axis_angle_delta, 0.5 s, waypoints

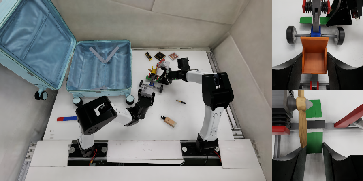R 450 -125 32, 29 82 -50, 94 -33 1, 32. L 318 -32 77, 93 -31 -18, -32 -95 1, 44. Camera -115 39 850, 51 0 -86, -1 -100 -1

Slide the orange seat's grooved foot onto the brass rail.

right position: -1.1 0.4 0.1; rotation: -0.29 0.94 0.20 0.6; gripper: 2.1
left gripper: 0.0
